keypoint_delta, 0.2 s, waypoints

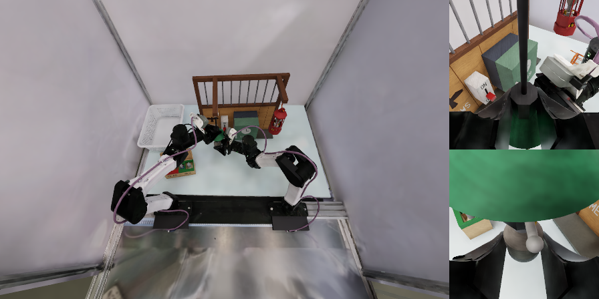R -58 791 495, -92 4 38, 38 1 92, 40. L -50 661 498, 82 1 57, 57 1 -82, 28. Camera 961, -2 86 50, 100 2 0

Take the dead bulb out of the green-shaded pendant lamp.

R490496478545493596523492517 L502501501485497522516498477
